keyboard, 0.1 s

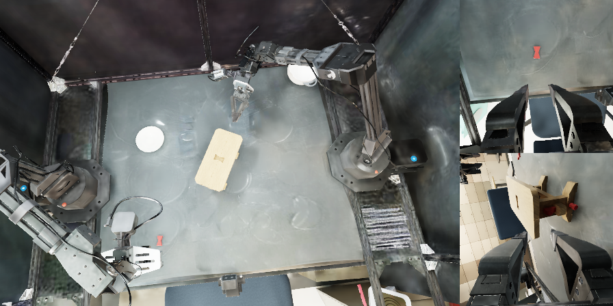R 4 808 383, -33 38 -87, 13 93 35, 29. L -241 763 -23, -1 98 19, 100 -1 7, 26. Camera 923, -1 95 31, 100 2 0

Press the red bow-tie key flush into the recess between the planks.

R> x1 L> d1 f6 w1 x1
